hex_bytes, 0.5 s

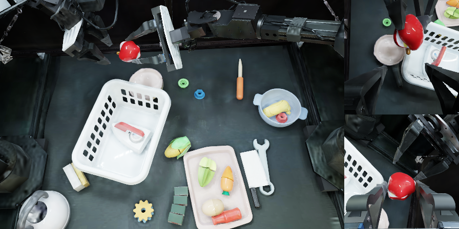R -110 554 456, -91 42 1, -25 -56 79, 46. L -179 570 463, 63 77 -10, 1 -13 -99, 61. Camera 791, -2 90 44, 100 2 0

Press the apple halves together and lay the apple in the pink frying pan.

8027F48258258153AA6F57FE8008048047F8804001
